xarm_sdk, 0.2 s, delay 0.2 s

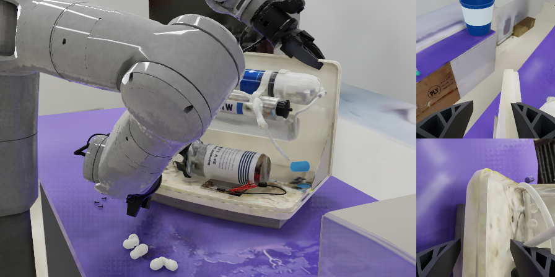R 280 -4 50, 47 75 -48, 43 27 86, 46. L 629 -53 283, 51 -65 -57, -78 -62 1, 41. Camera -54 -954 468, 41 86 -31, 90 -43 1
right.set_servo_cartesian([280.0, -4.0, 50.2, 119.0, -11.3, 141.7])
right.set_gripper_position(437)
left.set_servo_cartesian([628.5, -53.1, 282.8, 179.5, -55.3, -51.1])
left.set_gripper_position(392)

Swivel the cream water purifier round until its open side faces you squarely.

right.set_servo_cartesian([281.0, -3.1, 51.6, 118.9, -11.3, 141.8])
right.set_gripper_position(433)
left.set_servo_cartesian([626.1, -55.4, 281.3, 179.3, -55.1, -51.3])
left.set_gripper_position(0)
